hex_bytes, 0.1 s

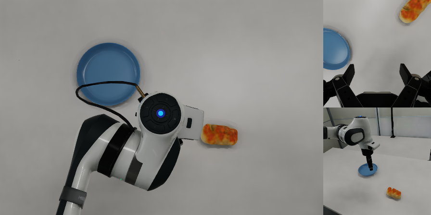R -8 982 71, -1 100 4, 58 4 -81, 88. Camera 1195, 0 99 11, 100 0 0

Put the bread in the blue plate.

81D83684E7F97FA862000
